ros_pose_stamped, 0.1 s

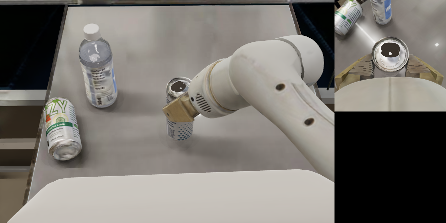R 540 -34 118, 47 47 -75, 70 -71 0, 55. Camera -5 12 756, 64 -3 -77, -4 -100 0
pose: {position: {x: 0.5396, y: -0.0344, z: 0.1179}, orientation: {x: -0.864, y: -0.357, z: -0.328, w: 0.134}}
gripper: {position: 0.0554}

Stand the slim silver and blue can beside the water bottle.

pose: {position: {x: 0.5809, y: -0.0047, z: 0.1353}, orientation: {x: -0.863, y: -0.359, z: -0.329, w: 0.136}}
gripper: {position: 0.0488}
